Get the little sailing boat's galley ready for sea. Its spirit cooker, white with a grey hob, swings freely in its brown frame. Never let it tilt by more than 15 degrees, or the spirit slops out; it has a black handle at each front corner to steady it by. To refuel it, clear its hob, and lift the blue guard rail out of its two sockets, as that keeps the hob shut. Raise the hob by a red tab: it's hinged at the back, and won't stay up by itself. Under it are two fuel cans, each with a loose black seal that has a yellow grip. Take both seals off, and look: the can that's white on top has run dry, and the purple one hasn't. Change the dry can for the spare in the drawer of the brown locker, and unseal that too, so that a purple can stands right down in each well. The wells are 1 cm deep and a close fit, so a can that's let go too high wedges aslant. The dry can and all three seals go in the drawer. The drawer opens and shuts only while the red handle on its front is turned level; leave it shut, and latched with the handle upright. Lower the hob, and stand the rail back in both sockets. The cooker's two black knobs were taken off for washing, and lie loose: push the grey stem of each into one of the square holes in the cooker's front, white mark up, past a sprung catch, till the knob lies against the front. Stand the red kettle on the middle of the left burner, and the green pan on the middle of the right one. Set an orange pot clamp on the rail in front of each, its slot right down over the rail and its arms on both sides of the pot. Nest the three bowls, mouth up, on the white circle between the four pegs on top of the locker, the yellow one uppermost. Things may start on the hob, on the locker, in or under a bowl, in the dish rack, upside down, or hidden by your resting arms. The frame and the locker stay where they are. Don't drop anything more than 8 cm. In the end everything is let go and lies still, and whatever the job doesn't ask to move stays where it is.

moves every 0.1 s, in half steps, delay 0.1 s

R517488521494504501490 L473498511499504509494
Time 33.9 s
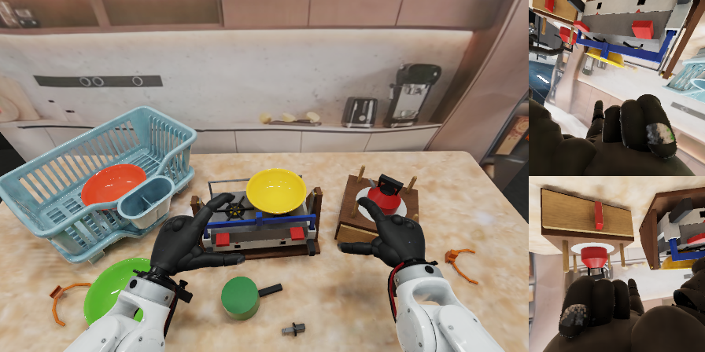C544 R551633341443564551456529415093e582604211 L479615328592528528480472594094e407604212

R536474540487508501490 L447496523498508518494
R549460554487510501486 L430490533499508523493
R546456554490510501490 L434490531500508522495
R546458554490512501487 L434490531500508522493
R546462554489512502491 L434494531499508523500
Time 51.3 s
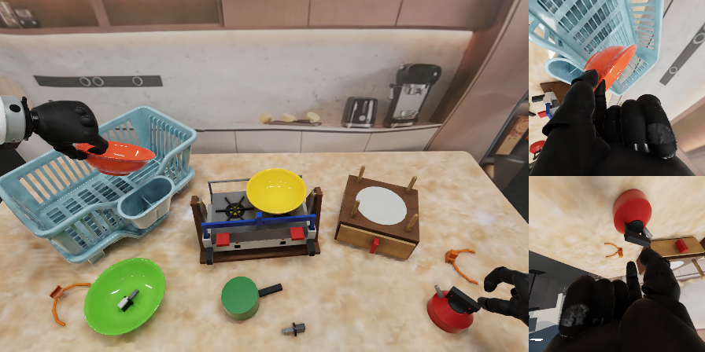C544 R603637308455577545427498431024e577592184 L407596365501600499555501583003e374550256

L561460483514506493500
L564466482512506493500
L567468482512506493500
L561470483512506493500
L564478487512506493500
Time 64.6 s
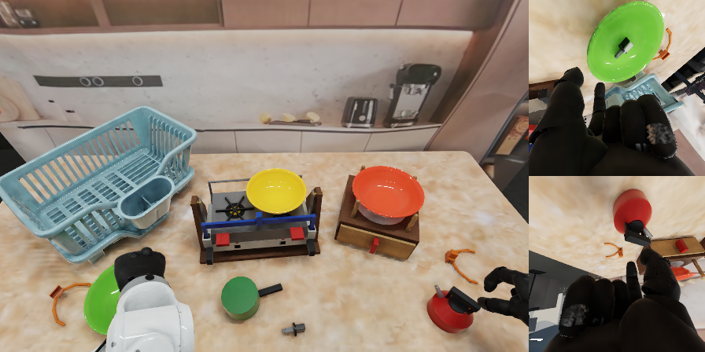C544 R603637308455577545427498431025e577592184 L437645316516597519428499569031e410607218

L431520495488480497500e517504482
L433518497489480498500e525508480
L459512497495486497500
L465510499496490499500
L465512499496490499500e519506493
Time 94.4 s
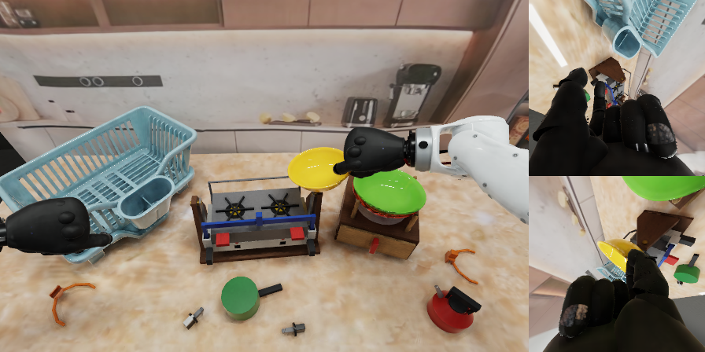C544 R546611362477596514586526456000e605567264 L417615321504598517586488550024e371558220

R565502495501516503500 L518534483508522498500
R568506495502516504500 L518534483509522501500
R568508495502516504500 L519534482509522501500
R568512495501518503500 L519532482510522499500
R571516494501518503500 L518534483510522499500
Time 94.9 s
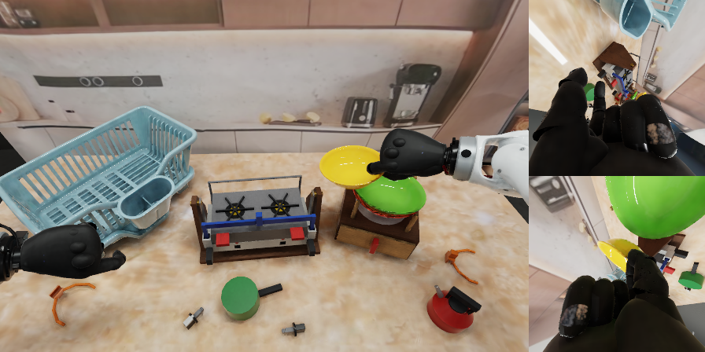C544 R563611362476595519577531444000e611564256 L423622317509596526594483529024e370552227

R571518494501518503500 L517532482510522499500
R571520494501518503500 L517534482509522501500
R571520494501518503500 L518536480511522502500
R567520493502516501500 L514542476507524504500
R547536495502512501500 L520544473509526501500
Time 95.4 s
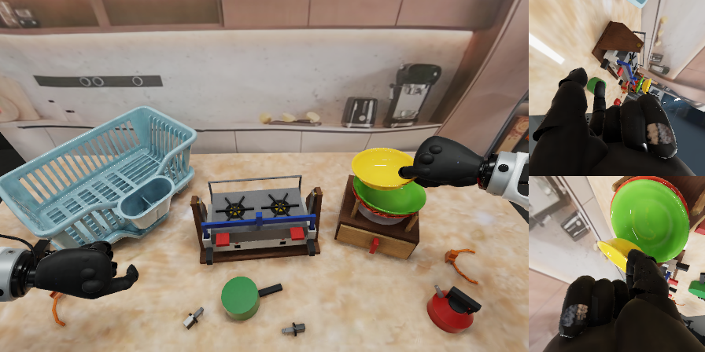C544 R581615361477594525567534434000e614563250 L428630313516593533598480507024e371539245

R531552496499508502500 L527544477516532501500
R512558496 L529548471514534500500
R501558496 L529548474514534500500
R498544496 L528548475516532501500
R498536496 L528548475514532500500e538520570
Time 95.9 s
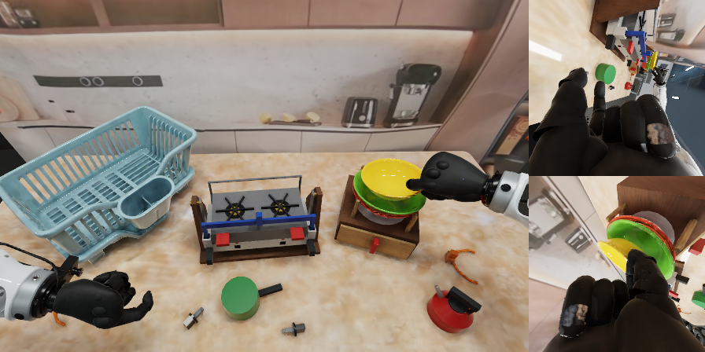C544 R585626361477594526564534431000e613566250 L436641307528587541595482474024e377540263

R499520497500500500533 L529548478516532498500e541524568
R498512496500500500533 L527548477516534501500
R498508496498500499518 L523544477514530500500
R498506496 L523534484513524499500
R498506496 L515532484511520502500
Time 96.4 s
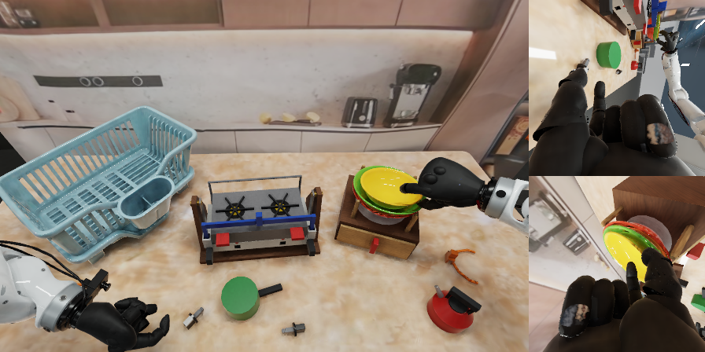C544 R585627361478594527564535431028e612567251 L445651302542580544583486447024e387546277

R498506496 L503520488505512503500
R498506496 L505510492502508504500
R499504497 L504506493503506502500
R499504497 L502502497
hold
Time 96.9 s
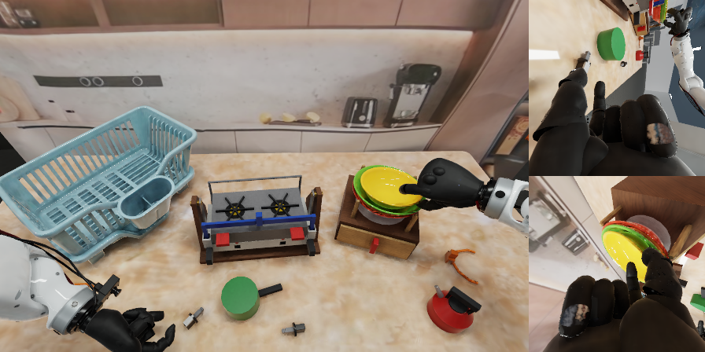C544 R585628361477594526564534431028e612567250 L446654300542580544579492440024e392545282

hold
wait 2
R504488493 L487490491498484499500
R512476486 L472480484500468500500
R515458474503496499500 L464476479499462502500e428478417
R511448464506492499500 L470474480498462499500e428484405
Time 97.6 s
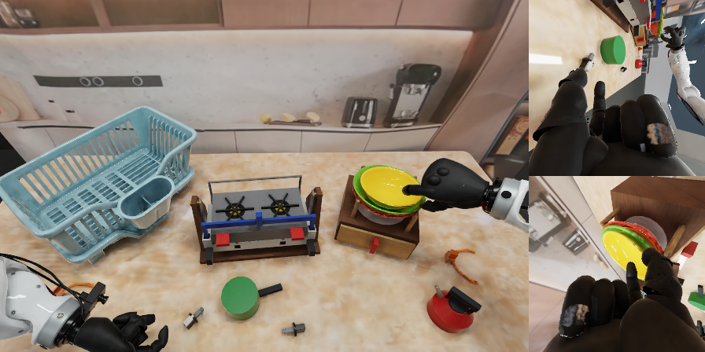C544 R586624357478594525565534432028e614565248 L440651297532580550589492456024e384543273

R487472465514482497500 L472472484499462497500
R464500467520474494500 L472472484501464498500
R452518464522472493500 L470472480500462500500
R454520465522472493500 L470472480500462500500e460498368
R454520465520472494500 L472472481501462498500e478482416
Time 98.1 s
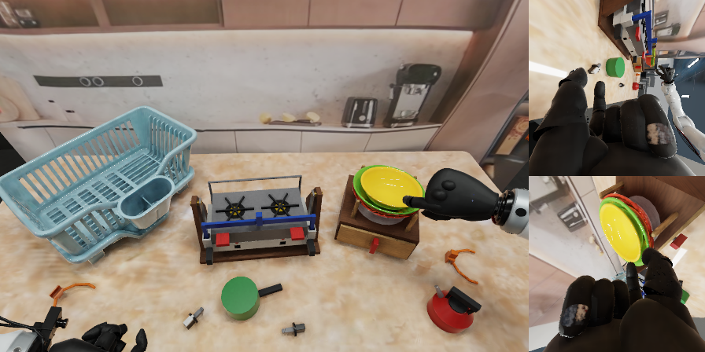C544 R579623348476590537579540454028e616562244 L431645292512580558599493489024e372538251

R453520466520472494500 L475472484502462497500
R446524469520470494500 L482484488500480500500
R445526471523470494500 L495498489
R443530474522472495500
R443536477520472494500 Le497504483
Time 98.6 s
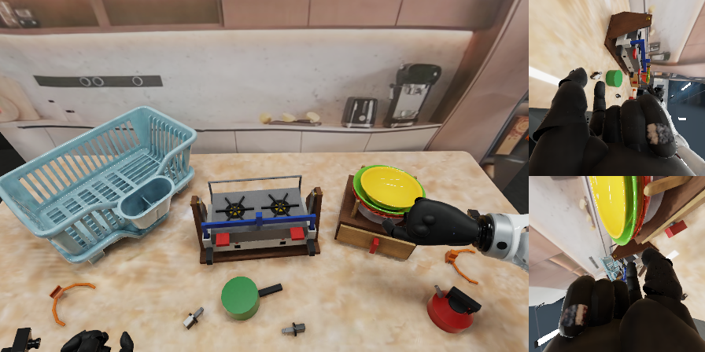C544 R566629340471583547590540485028e615566245 L428642290504580560599491506024e370535244

R460524488512482496500 Le496504481
R462524492511486498500
R452530493517480497500
R451530491514482497500
R456530495514484497500
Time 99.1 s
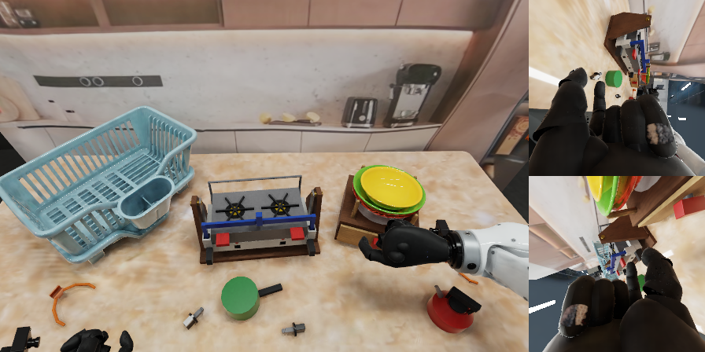C544 R553638336465578552593537506028e611572249 L428641290504580561599491506024e370535242

R450534496516480494500
R448532495515480495500
R450530496514482497500
R453534495515482495500 Le497506486
R453530495514482497500 Le497506483
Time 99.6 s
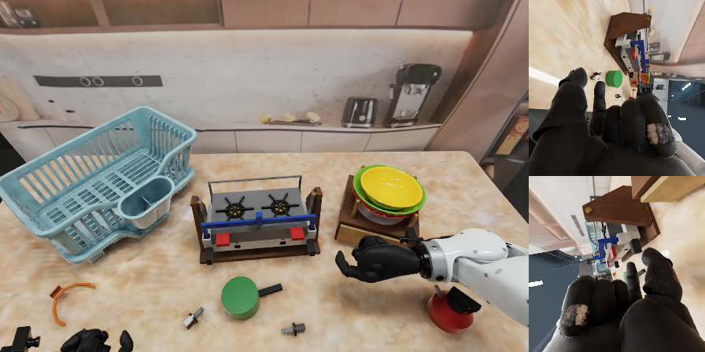C544 R541647334459572556591530527028e605578254 L428642290504580560599491505024e370535242

R474516500508490498500
R480512501507492497500
R478514500508490498500
R474514500507490500500
R482512502506494499500
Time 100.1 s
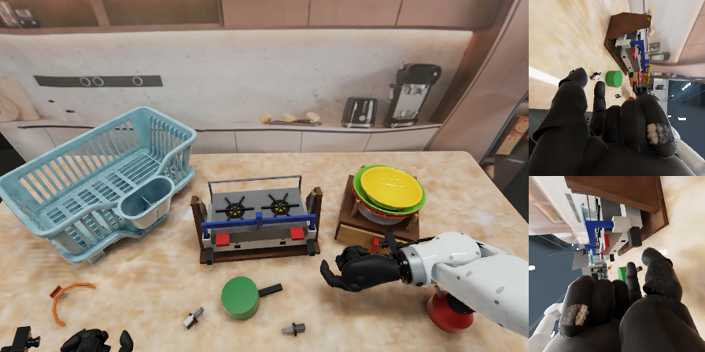C544 R534652333455569556589527538028e600582257 L428641290504580560599491506024e370536240

R486508503506494499500
R487506501506494499500
R487506501506496499500
R487504501504496498500
R487504501503496499500
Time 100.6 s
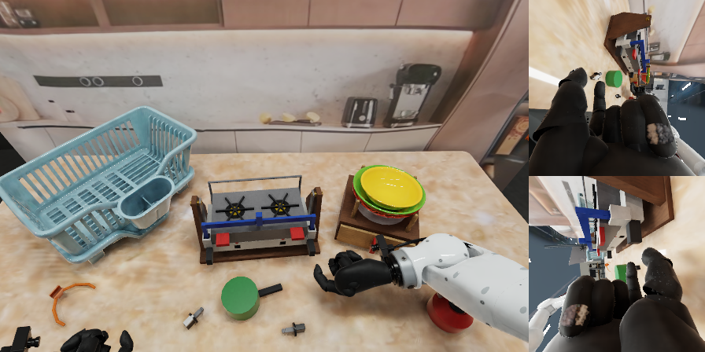C544 R531655332454568557587524543028e598584259 L428642290504580560599491506024e369536240

R491502503
R495500504 Le498504489
R499498504e501492510 Le498504489
R499498504e501492510
hold
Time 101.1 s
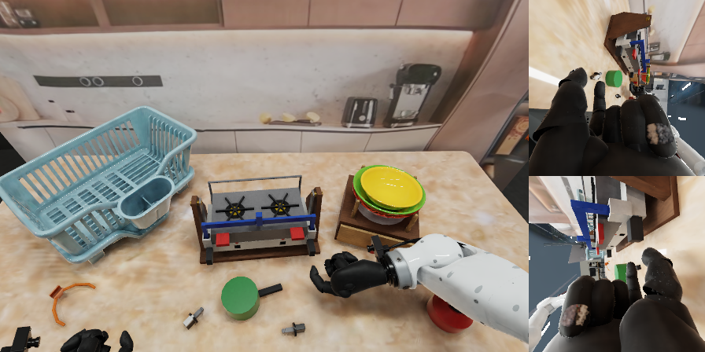C544 R530655332453567557587524544028e597584260 L428642290504580560599491506024e369536239

hold
hold
hold
Le499504494
L499504502501506498500e497512486
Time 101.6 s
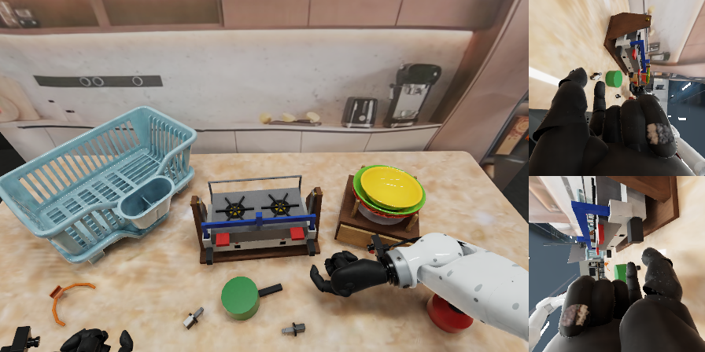C544 R530655333453567557587524544028e597584261 L428642290504580560599491506024e369538238

L497510505503510499500e495526478
L493516510506512499500e495540471
L500522512507518497500e498554470
L507530512506524499500e501566477
L517534514507528497500e506576487
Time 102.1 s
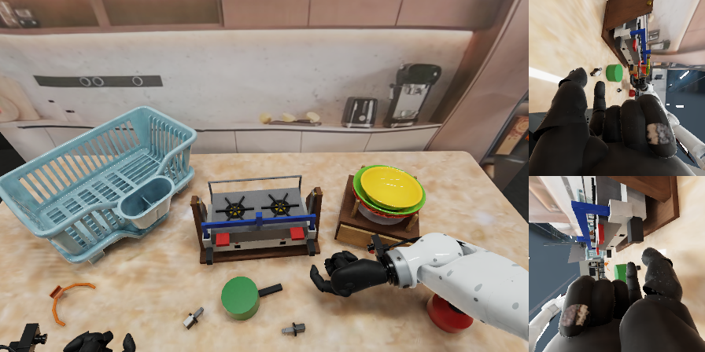C544 R530655333453567557587524544028e597584261 L429646291516577561599489489024e369548233

L531536515505532496500e512582500
L541538517504536498500e518584517
L550534523504540498500e523580534
L551530524503542499500e529572548
L547524526504542505500e530558556
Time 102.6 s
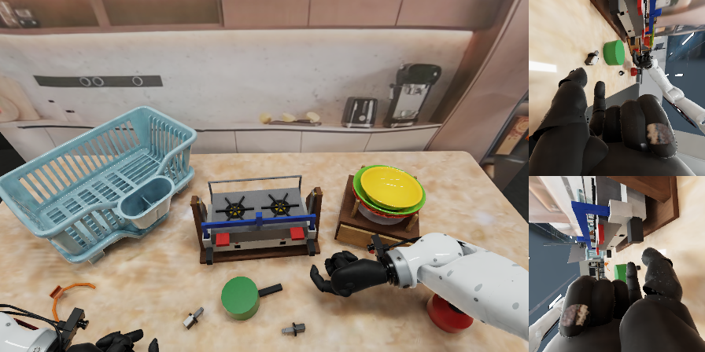C544 R530655333453567557587524544028e597584261 L441655293539575553588487454024e373567237

L538518525503538507500e529544558
L530510524503534507500e527532554
L520508520503526507500e522520546
L512504515502514504500e515510529
L503502507499506502500e507504512
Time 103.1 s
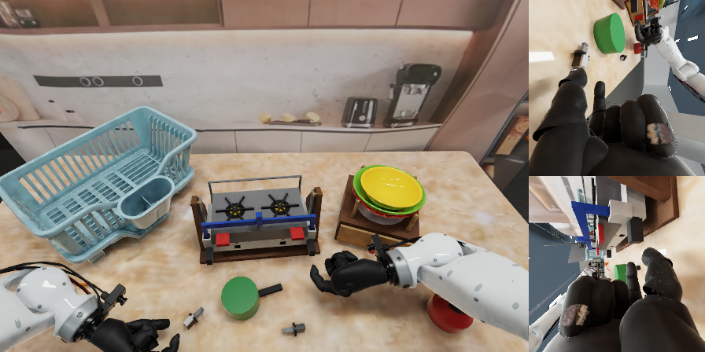C544 R530655333453567557587524544028e597584261 L449658298548576544573492433024e379576248

hold
hold
hold
hold
hold
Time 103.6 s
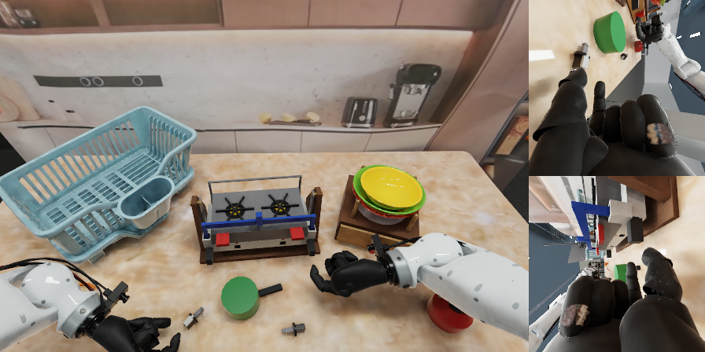C544 R530655333453567557587524544028e597584261 L448658298548576543573492432024e381578250

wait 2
L512522515499502497500
L525544531498504492500
L521532523497502493500
L506524516
L508524517e518502531
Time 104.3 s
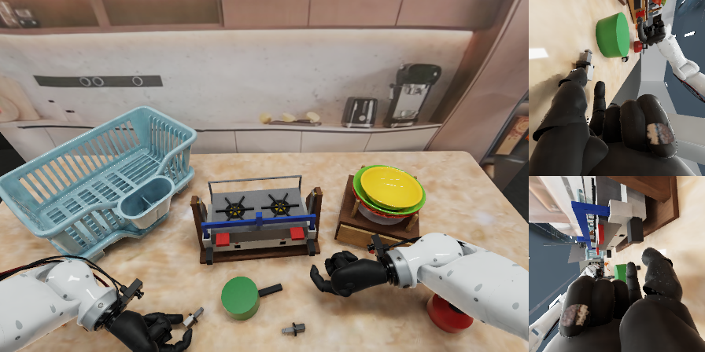C544 R530655333453567557587524544028e597584261 L452665302552575541571488431024e387584255

L512518510e514498530
L502512504
L499506502502500501473
L501502503501500498473
hold
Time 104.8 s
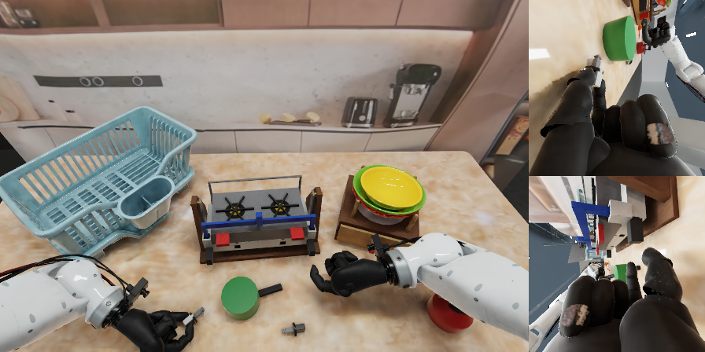C544 R530655333453567557587524544028e597584261 L454668304552575541571488431010e389584258

hold
hold
L500486500
L500476500
L499454502
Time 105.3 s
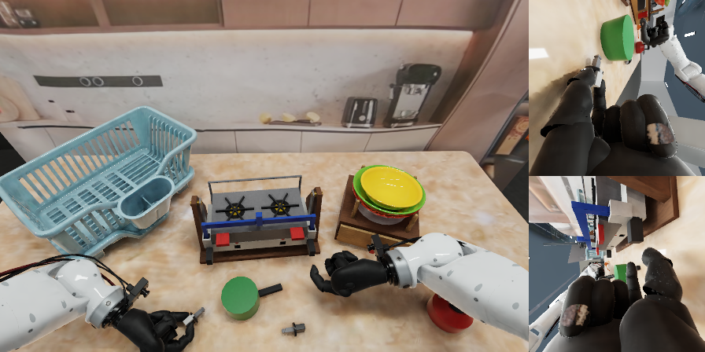C544 R530655333453567557587524544028e597584261 L454666303552575540571488430010e388582258

L501436503e465450499
L501456503e476462503
L499488497
L499502494
hold
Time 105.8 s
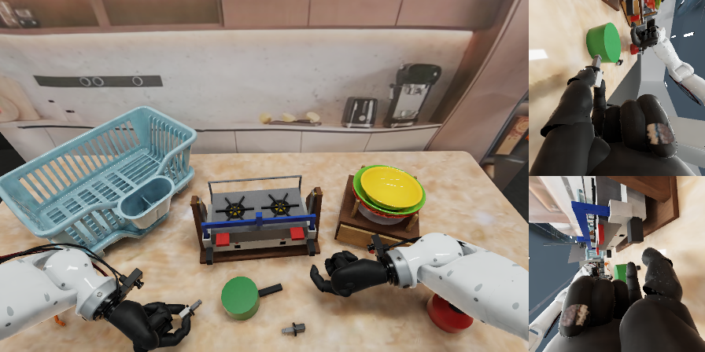C544 R530655333453567557587524544028e596584262 L454657304553575541571488431010e383577258

hold
R493502517 L520490513499490502496
R487504534 L540482526499480502496
R480502537 L550474530500478500496
R484504532 L547474531502478501496
R488504526 L548476529502478501496
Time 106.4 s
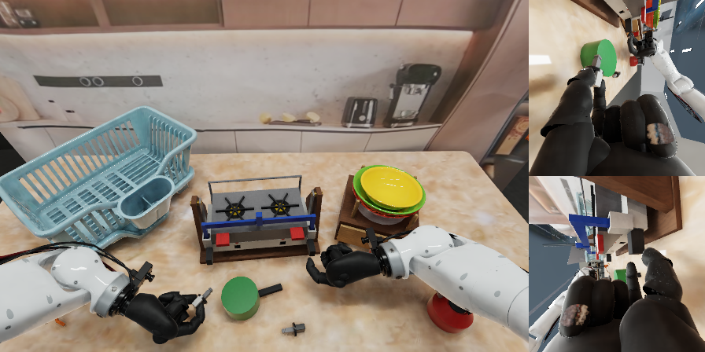C544 R528656339453567557587523544028e592585266 L463654311544576548582489443010e383576257

R487502523 L549474527500480500496
R493500514500498500468 L549476527500480500496
R496498507502498501468 L551478531500478500496
R498496503502500501490e503490507 L555482529500478500496
R499496502500500500490e504488508 L557486526498478499496
